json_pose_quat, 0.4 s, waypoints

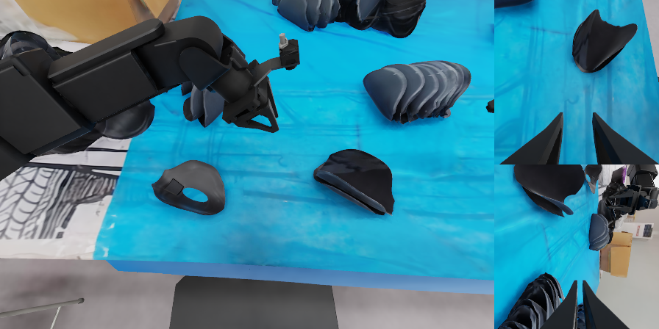R 490 -397 181, 16 88 -45, 13 43 89, 6. L 488 -20 144, -8 -65 -76, -100 4 7, 31. Base. Camera 217 25 451, 50 0 -86, 0 -100 0
{"right": {"position": [0.490, -0.397, 0.181], "rotation": [0.035, 0.098, 0.845, 0.524], "gripper": 0.006}, "left": {"position": [0.488, -0.020, 0.144], "rotation": [0.271, 0.659, -0.668, 0.216], "gripper": 0.031}, "base": [0.000, 0.000, 0.000]}

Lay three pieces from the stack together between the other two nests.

{"right": {"rotation": [0.037, 0.097, 0.845, 0.524]}, "left": {"position": [0.554, 0.060, 0.148], "rotation": [0.330, 0.786, -0.479, 0.209], "gripper": 0.032}, "base": [0.000, 0.000, -0.001]}
